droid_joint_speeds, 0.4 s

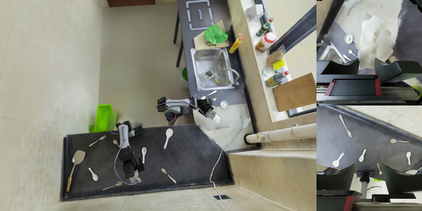R joints -12 85 111 -87 -5 -9, 273 -277 324, 50 -2 -86, -3 -100 0, 87. L joints 67 49 49 -45 16 42, 119 447 192, 52 52 -68, 42 -85 -33, 46. Camera 242 -78 1632, -23 11 -97, 42 91 0

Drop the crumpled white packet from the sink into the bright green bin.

[0.07, -0.12, -0.34, 0.32, -0.30, -0.38, 0.00, -0.35, 0.14, 0.10, -0.12, 0.33, 0.18, 0.95]
